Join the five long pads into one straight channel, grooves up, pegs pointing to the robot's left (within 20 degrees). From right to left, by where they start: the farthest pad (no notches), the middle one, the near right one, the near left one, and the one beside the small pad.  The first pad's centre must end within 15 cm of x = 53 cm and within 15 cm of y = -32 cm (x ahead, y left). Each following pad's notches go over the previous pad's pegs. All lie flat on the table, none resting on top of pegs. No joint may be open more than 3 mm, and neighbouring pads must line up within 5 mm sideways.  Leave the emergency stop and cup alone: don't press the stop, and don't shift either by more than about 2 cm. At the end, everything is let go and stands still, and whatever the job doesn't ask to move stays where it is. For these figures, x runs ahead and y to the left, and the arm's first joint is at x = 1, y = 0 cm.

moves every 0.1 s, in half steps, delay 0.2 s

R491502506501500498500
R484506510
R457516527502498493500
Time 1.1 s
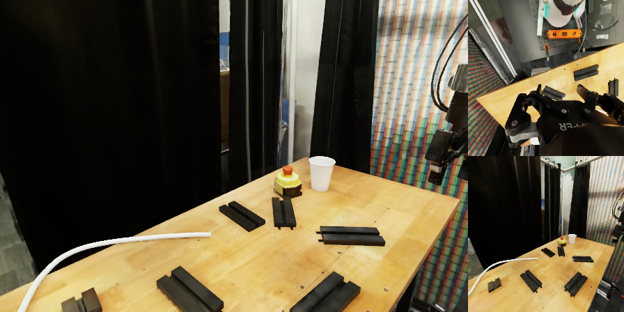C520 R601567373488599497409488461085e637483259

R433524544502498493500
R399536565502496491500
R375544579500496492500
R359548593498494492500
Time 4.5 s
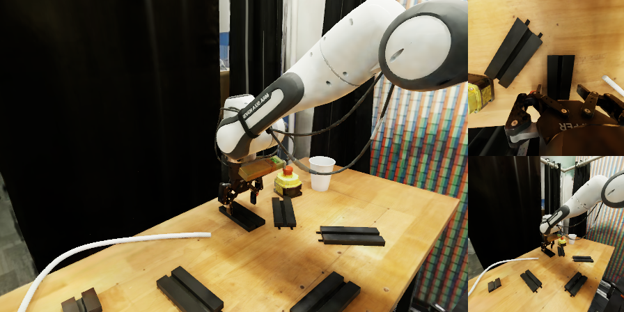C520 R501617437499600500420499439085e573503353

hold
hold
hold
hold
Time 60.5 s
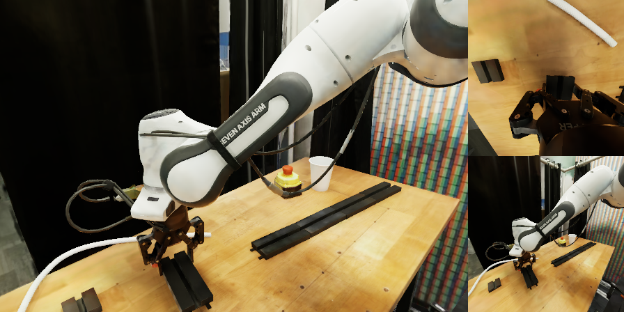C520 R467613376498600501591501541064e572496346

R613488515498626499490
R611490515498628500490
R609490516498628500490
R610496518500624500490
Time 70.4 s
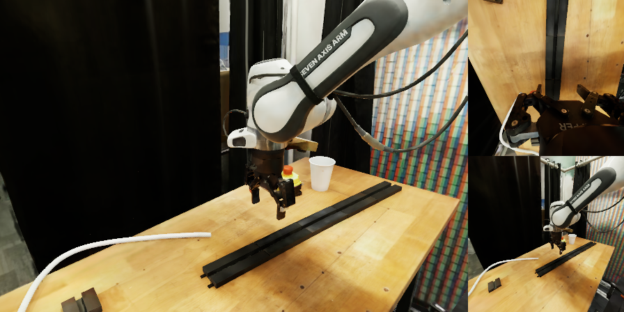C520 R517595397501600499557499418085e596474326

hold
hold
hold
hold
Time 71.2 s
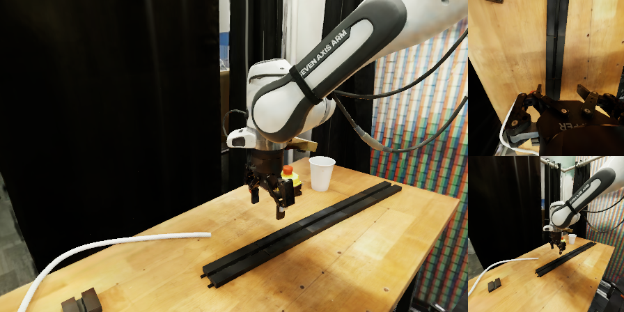C520 R517595397500600499557499418085e595474326

hold
hold
hold
hold
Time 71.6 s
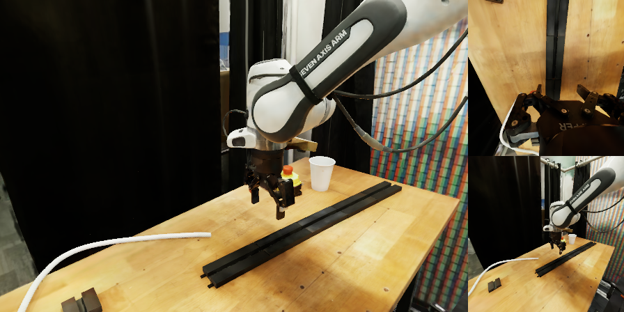C520 R517595397500600499557499418085e595474326

done
